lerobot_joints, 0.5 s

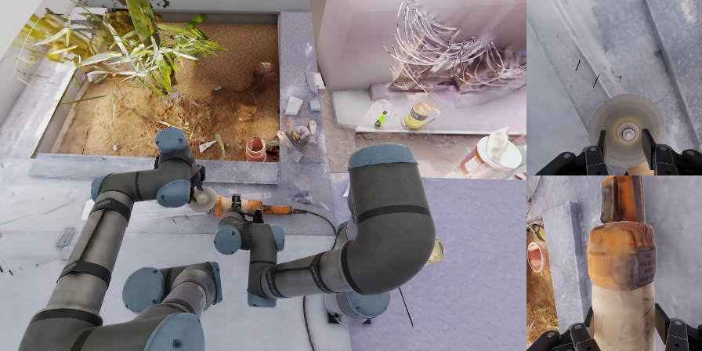R joints -1 -101 -137 -31 51 181, 311 80 57, 63 0 -78, -77 5 -63, 65. L joints -81 -68 -134 -69 89 -57, 319 217 156, -1 -2 -100, 91 -40 0, 42. Camera -91 -8 1026, 49 -1 -87, 2 -100 2
{"right_j1.pos": -1.1, "right_j2.pos": -100.7, "right_j3.pos": -136.8, "right_j4.pos": -31.3, "right_j5.pos": 50.8, "right_j6.pos": 181.1, "right_grip.pos": 74, "left_j1.pos": -80.9, "left_j2.pos": -67.9, "left_j3.pos": -133.6, "left_j4.pos": -69.3, "left_j5.pos": 89.0, "left_j6.pos": -57.5, "left_grip.pos": 48}

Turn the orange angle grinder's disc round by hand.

{"right_j1.pos": -1.1, "right_j2.pos": -100.7, "right_j3.pos": -136.6, "right_j4.pos": -31.3, "right_j5.pos": 50.7, "right_j6.pos": 181.1, "right_grip.pos": 27, "left_j1.pos": -84.2, "left_j2.pos": -71.0, "left_j3.pos": -131.7, "left_j4.pos": -69.9, "left_j5.pos": 90.8, "left_j6.pos": -64.5, "left_grip.pos": 48}
